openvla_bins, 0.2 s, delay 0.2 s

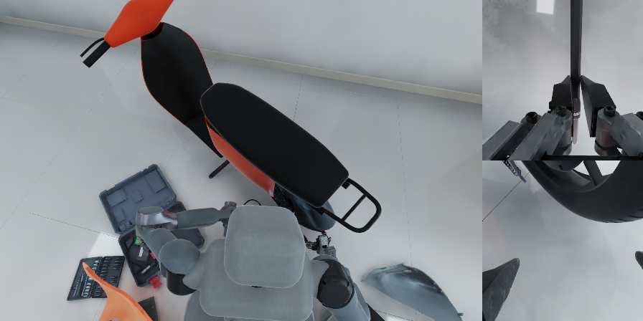R 403 412 1409, -14 -38 91, 98 -16 8, 101. L -48 389 1431, 3 45 89, -99 -8 7, 10. Camera 1515, 0 -52 -86

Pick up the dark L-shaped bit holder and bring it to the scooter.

128 128 128 128 128 128 255 126 119 130 139 120 103 0
